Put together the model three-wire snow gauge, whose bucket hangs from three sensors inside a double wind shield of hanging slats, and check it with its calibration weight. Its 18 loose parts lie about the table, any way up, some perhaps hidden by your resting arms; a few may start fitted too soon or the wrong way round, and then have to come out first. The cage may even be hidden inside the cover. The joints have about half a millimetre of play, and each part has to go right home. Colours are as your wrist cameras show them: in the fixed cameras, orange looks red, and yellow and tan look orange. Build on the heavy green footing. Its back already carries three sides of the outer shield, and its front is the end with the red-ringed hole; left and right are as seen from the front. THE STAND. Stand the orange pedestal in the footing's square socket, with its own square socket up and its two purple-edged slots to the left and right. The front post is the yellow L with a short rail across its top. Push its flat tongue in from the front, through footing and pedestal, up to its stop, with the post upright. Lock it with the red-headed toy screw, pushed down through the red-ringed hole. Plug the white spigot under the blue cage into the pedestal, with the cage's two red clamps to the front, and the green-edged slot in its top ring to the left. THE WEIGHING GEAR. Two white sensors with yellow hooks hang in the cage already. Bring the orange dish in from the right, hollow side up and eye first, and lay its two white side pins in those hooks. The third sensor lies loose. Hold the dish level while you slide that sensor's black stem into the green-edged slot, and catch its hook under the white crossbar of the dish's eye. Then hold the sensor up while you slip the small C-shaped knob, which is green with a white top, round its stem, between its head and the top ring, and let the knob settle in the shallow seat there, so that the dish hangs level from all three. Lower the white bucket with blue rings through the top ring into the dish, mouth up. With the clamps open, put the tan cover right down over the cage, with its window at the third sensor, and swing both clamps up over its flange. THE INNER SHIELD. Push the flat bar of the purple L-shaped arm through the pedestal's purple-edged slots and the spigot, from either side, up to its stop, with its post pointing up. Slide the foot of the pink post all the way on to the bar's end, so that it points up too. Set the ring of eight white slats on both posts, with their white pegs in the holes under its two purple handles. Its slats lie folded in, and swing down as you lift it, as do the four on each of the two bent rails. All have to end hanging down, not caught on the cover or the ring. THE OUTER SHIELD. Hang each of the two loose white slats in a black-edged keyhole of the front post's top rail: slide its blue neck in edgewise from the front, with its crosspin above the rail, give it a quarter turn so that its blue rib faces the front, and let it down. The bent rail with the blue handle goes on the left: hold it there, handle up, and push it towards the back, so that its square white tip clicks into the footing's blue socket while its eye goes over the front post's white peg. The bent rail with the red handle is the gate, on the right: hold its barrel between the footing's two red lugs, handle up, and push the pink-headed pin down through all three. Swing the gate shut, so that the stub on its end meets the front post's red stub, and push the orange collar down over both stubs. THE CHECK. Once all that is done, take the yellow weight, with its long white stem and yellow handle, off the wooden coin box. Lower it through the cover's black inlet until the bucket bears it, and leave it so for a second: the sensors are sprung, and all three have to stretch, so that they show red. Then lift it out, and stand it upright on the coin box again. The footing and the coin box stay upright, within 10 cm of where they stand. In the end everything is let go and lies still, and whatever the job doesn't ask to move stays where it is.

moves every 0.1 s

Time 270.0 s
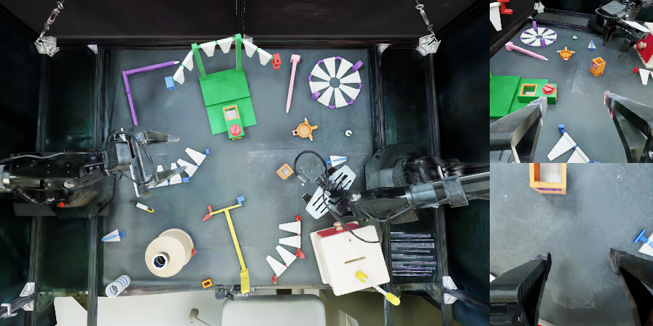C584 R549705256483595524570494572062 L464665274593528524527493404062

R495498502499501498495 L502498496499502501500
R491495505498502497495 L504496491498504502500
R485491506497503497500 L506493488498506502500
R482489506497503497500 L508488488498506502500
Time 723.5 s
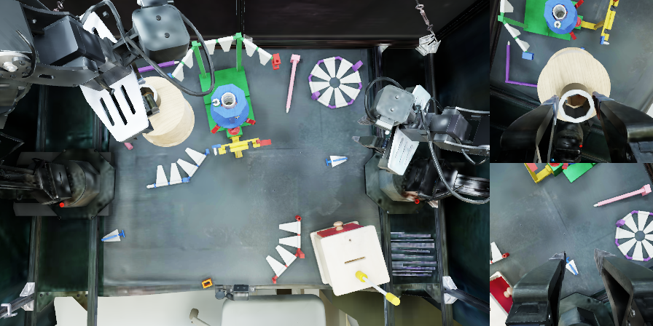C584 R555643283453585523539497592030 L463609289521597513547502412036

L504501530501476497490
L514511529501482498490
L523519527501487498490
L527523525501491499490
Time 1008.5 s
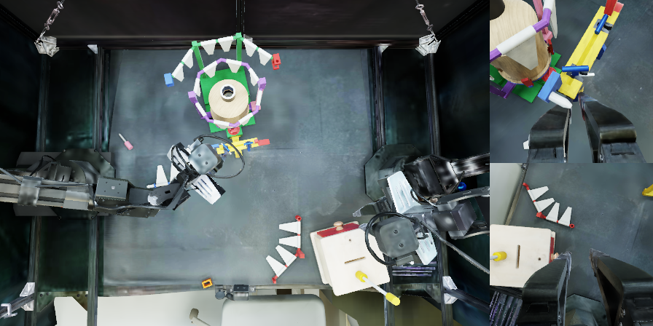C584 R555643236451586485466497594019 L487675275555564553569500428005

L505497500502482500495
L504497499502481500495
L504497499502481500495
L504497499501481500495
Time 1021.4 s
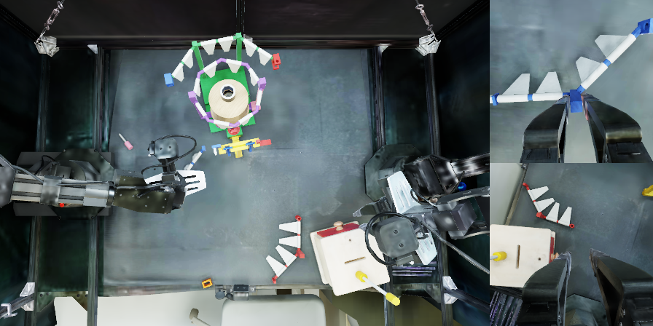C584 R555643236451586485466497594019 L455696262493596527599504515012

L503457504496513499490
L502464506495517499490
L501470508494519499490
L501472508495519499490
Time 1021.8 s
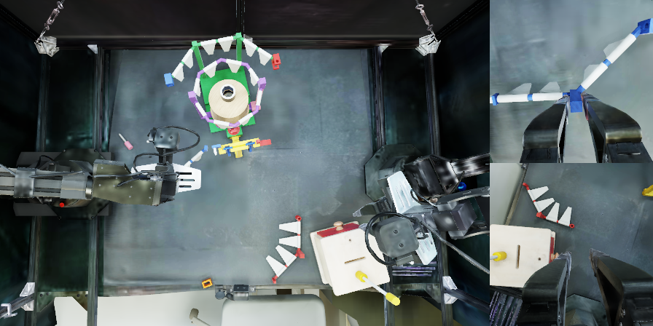C584 R555643236451586485466497594019 L454686264496597522600506492012

L501473508495520498490
L500474507495520498490
L500474507496520497490
L500474507496520496490
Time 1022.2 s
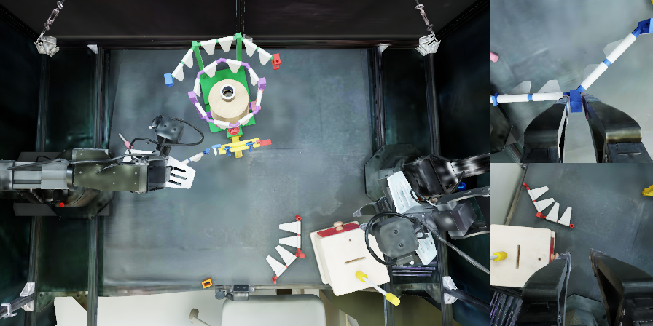C584 R555643236451586485466497594019 L453680267499598518595506470012

L500474507497521496490
L499474508497521496490
L499474507498520495490
L499475507498520495490
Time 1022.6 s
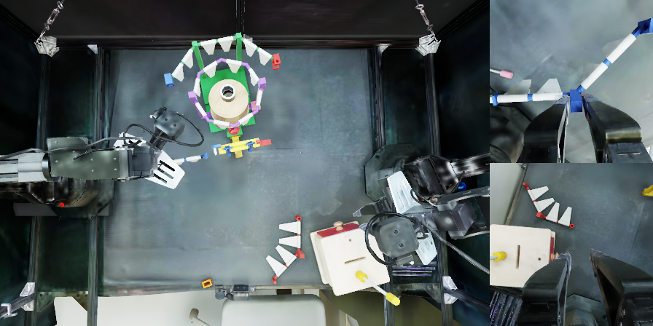C584 R555643236451586485466497594019 L451672270505599513582503442012

L501476507499521495490
L502477507499521494490
L505478508499520494490
L507479508500520494490
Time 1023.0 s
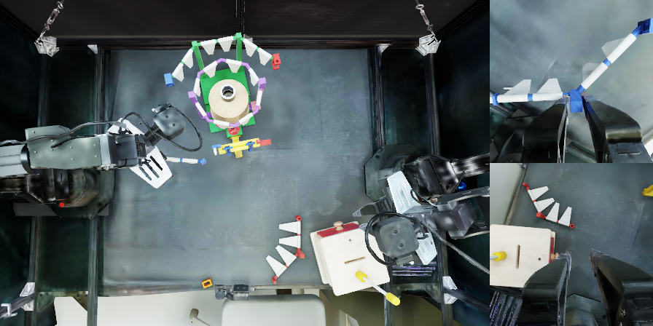C584 R555643236451586485466497594019 L450667273511599510563500422012

L513481510501520493490
L517483510501521493490
L522486512501519493490
L525490512501517494490
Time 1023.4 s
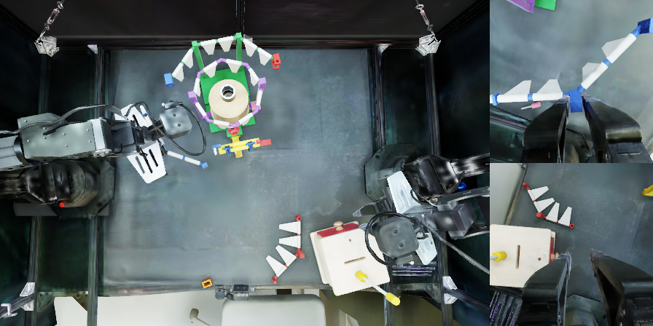C584 R555643236451586485466497594019 L454663277518598507541499409012

L524492510501513495490
L521493509501510495490
L518494507501509495490
L517494506501507495490
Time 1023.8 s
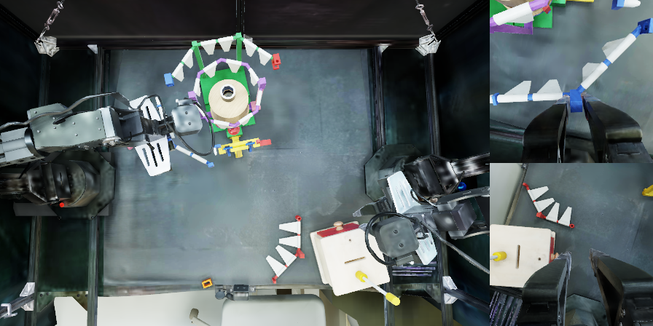C584 R555643236451586485466497594019 L459663280521598506529499404012

L515494505501506496490
L514494505501505496490
L514493505501505496490
L514493505501505496490
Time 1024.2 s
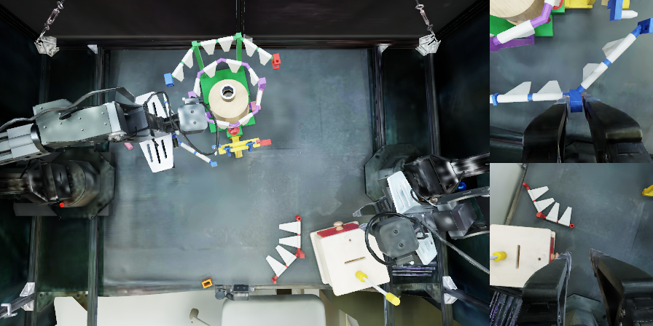C584 R555643236451586485466497594019 L461663282523597505523500403012

L512494504501504496490
L510493502501503496490
L508493501501501497490
L508493500500501497490
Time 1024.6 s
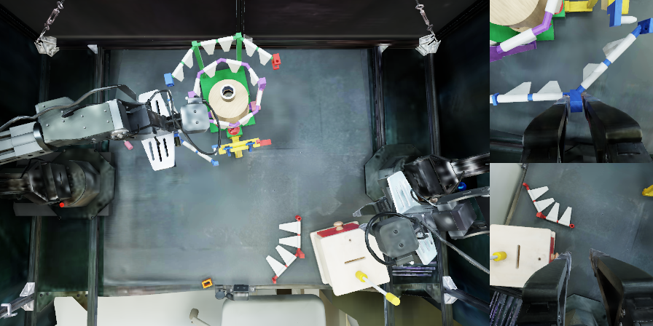C584 R555643236451586485466497594019 L462663283523597506521501402012

L507494499500501497490
L506494500500500497490
L505495500
L503497499
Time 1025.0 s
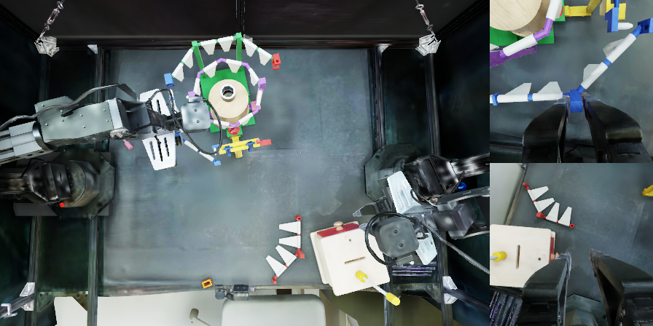C584 R555643236451586485466497594019 L464662283525597506521500402012

L502498500
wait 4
L499500503
L499500505501501499490
L498501507
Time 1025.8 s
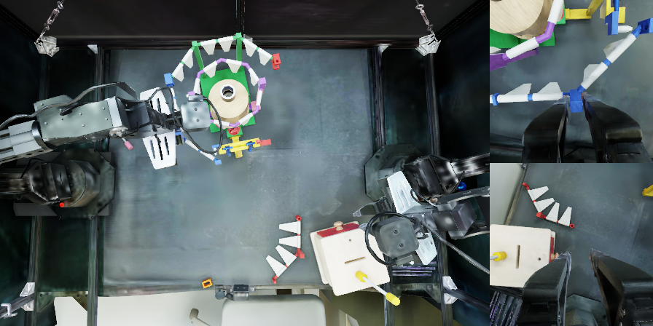C584 R555643236451586485466497594019 L464661284527596506520501402012

L498501505
L497501503
L497501501
L497501500
L497501500
L497501500
L497501500
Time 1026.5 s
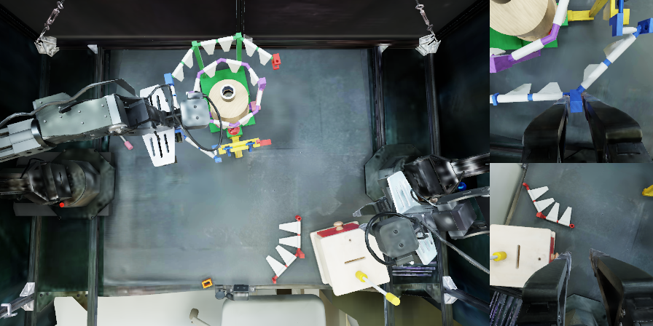C584 R555643236451586485466497594019 L464661285527596506520501402012

L497501500
hold
hold
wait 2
L499501502
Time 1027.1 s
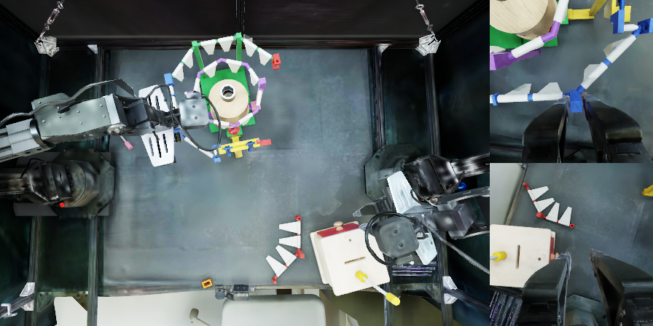C584 R555643236451586485466497594019 L464661285527596506520501402012

L498501503
L498501505
L499500506
L499500506
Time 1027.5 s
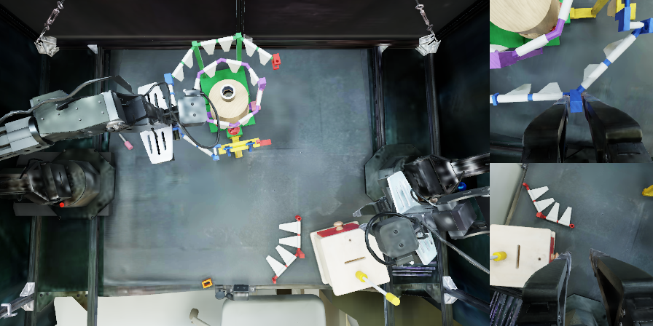C584 R555643236451586485466497594019 L463661286527596506519501402012

L499500507
L499500506
L500500500500500500490
hold
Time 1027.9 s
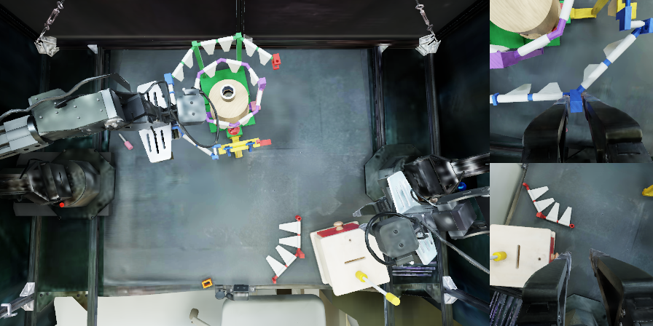C584 R555643236451586485466497594019 L463661287528596506519501402012

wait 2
L501501501
L501501502500499500490
L501501503
L500501504
L500501505
L500501506
L500501505
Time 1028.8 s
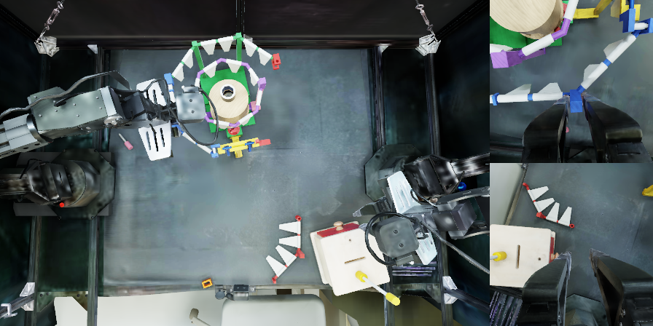C584 R555643236451586485466497594019 L462661288528596506519501402012

L501501503
L501501502
L501501502
L501501502
L501501502
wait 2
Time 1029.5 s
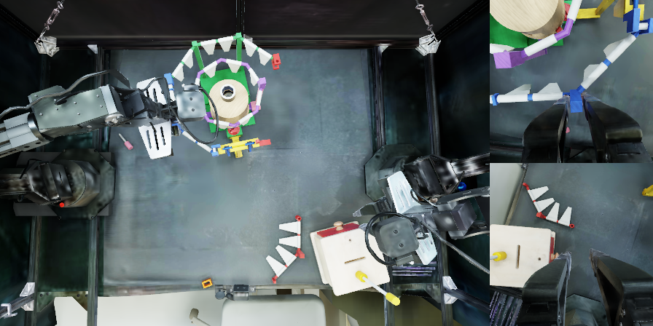C584 R555643236451586485466497594019 L462661288527596506519501402012

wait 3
L500499502
L500498504
L499498505
L499499506
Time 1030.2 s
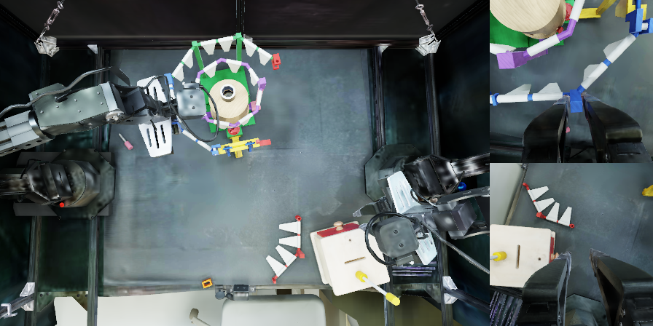C584 R555643236451586485466497594019 L462661289527596506519500402012

L499498508
L499499509
L499499507
L499499504
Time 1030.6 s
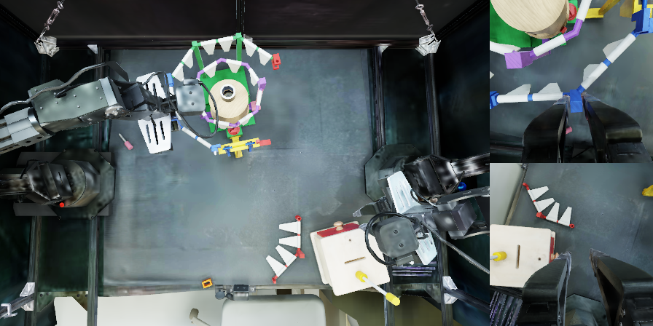C584 R555643236451586485466497594019 L462661291527596506519500402012

L500499503
L500499503
L500499503
L500499503
L500499503
L500499503
L500499502
L500500501
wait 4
L500500501500500500514
L500500501500500500513
L500500501500500500510
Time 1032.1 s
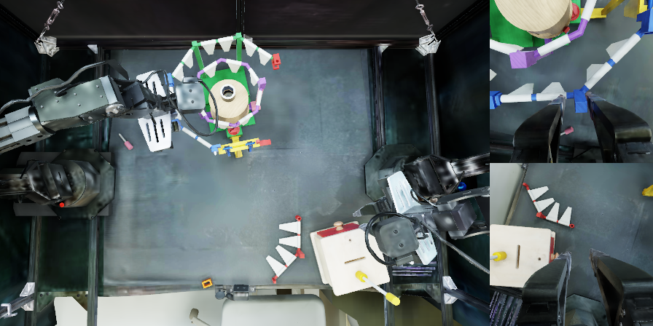C584 R555643236451586485466497594019 L462662292527596506520501402022

L500499497
L500499496
L500499496
L500499496
L500499497
L500499498
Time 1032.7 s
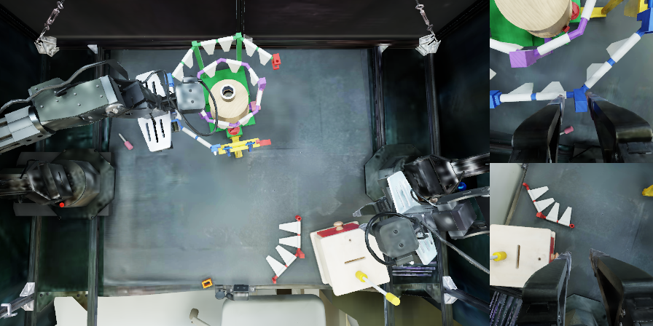C584 R555643236451586485466497594019 L462662292527596506520500402023

L501499498
hold
hold
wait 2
R496503497499501498500 L499495500
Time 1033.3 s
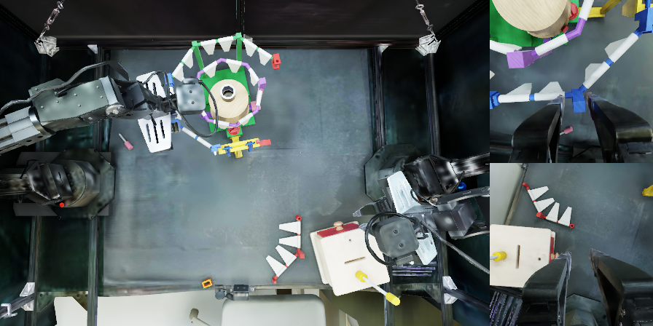C584 R555643236451586485466497594019 L462662291527596506520500402023

R493507494500502495500 L498490499
R491508491499502494500 L497486499
R490507489499502494500 L497485499
R490506488499502495500 L497485499
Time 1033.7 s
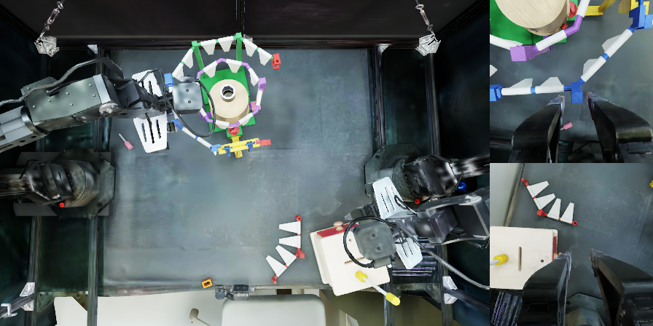C584 R551648233458590486469500595019 L461658291526596505519500402023

R491505489499502495500 L497485500
R492505489500501495500 L494486499501498497500
R492506489500502495500 L491487498501497496500
R492507489500502495500 L488488498501496496500
